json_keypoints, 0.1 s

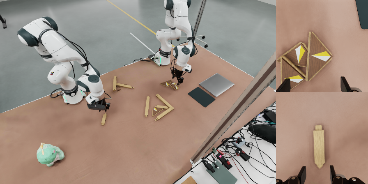R 323 -373 102, 0 0 -100, -60 -80 0, 45. L 382 344 106, -5 1 -100, 99 -14 -6, 85. Camera 1061 -512 1104, -56 36 -75, 53 85 1
{"right": {"points": [323.2, -373.4, 221.5, 342.4, -347.1, 101.5, 303.5, -399.6, 101.5]}, "left": {"points": [388.4, 343.0, 225.3, 433.8, 336.7, 102.6, 329.9, 351.8, 108.4]}}

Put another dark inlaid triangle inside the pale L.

{"right": {"points": [323.2, -373.7, 221.6, 342.4, -347.4, 101.6, 303.6, -399.7, 101.6]}, "left": {"points": [417.5, 357.8, 190.3, 445.6, 350.0, 62.5, 345.2, 375.9, 82.5]}}
